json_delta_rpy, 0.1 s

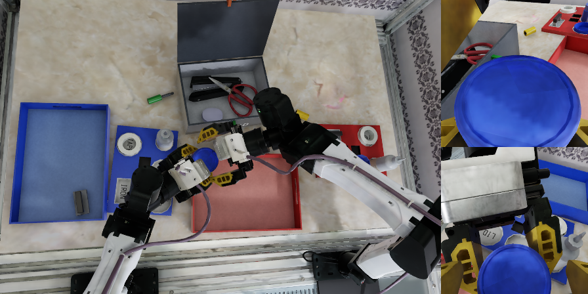R 274 93 173, -21 86 -47, 95 29 11, 79. L 274 103 121, 52 -79 -34, -85 -52 -10, 56. Camera 153 202 860, 20 -19 -96, -5 -98 19

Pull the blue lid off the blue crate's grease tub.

{"right": {"grip": 0.85}, "left": {"grip": 0.16}}
